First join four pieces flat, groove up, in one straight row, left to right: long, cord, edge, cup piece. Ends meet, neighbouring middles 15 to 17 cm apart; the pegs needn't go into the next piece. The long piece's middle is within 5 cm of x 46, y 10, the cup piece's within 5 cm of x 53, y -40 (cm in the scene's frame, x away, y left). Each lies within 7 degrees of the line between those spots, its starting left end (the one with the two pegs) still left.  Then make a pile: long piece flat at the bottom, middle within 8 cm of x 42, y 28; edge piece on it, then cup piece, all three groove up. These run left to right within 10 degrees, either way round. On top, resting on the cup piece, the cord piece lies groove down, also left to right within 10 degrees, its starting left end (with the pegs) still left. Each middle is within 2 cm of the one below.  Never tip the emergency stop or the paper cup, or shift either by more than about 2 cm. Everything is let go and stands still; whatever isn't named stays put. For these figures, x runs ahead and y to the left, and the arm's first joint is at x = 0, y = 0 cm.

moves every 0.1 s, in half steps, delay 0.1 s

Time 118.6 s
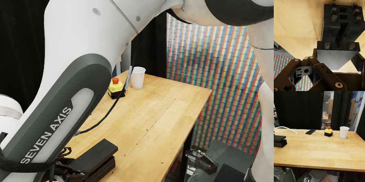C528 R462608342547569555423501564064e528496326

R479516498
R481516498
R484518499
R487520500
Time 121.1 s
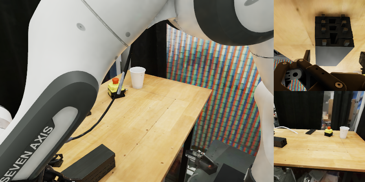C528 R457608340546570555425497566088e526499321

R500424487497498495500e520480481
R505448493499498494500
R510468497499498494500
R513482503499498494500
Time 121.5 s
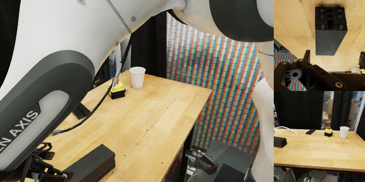C528 R454599337545571554425497566088e528497319

R514488506499498494500
R514488506499498494500
R514488506499498494500
R516488505499498494500
R515488503499498494500
R513490504499498494500
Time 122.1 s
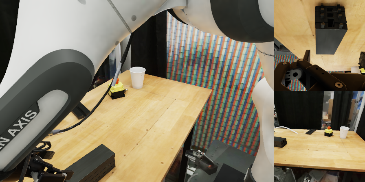C528 R455599337545570555425498566088e528497318

R513490503
R513490503
R513490503
R511490503
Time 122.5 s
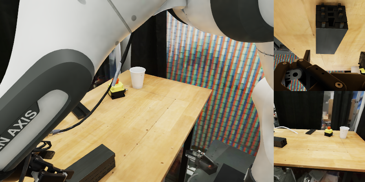C528 R455598337546570555424498565088e528497318

R511490503
R511490503
R511490503
R510490502
R510492502
R507492501
R505494502
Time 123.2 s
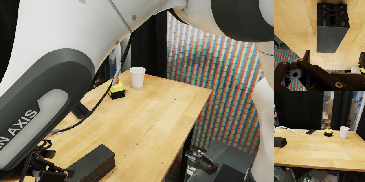C528 R455598338546570555424499565088e528497318

R504494500
R504496500
R504496500
R504496500
R504496500
R504496500
R504496500
R504496500
R504498500
hold
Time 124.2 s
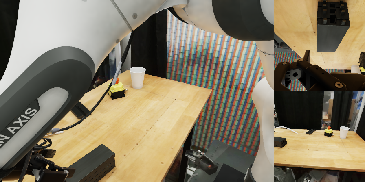C528 R456597338547569555424500565088e529497318

hold
R504502500
R504502500
R504502500
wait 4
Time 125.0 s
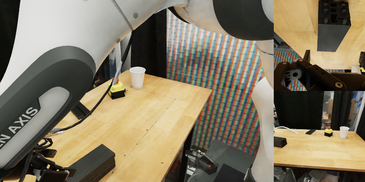C528 R456597338547569555424500565088e529497318

hold
hold
hold
hold
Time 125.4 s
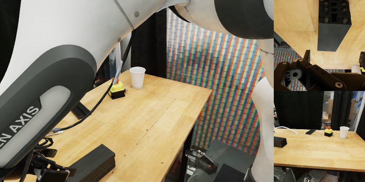C528 R456597338547569555424500565088e529496318

hold
hold
hold
hold
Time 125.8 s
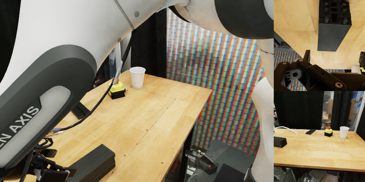C528 R456597338547569555424500565088e529496318

hold
hold
hold
hold
